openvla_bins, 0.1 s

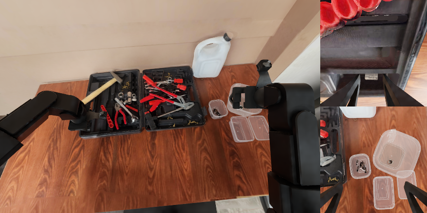R 302 -29 500, 3 -2 100, 100 -1 -3, 99. L -319 85 632, -5 49 87, 10 87 -49, 37. Base. Camera 617, -4 -49 -87

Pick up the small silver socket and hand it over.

128 128 128 128 128 128 253 129 129 129 128 128 128 94 128 128 128
